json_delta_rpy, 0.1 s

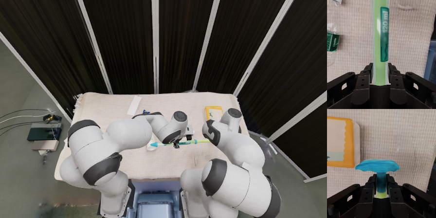R 311 -378 160, 0 0 -100, -99 -14 0, 17. L 272 -106 160, 0 0 -100, -99 -14 0, 25. Camera -174 -37 1191, 57 2 -82, 6 -100 2

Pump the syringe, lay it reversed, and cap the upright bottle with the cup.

{"right": {"position": {"x": -0.1, "y": 1.9, "z": 0.1}, "grip": 0.00}, "left": {"position": {"x": 0.1, "y": -2.5, "z": 0.1}, "grip": 0.00}}
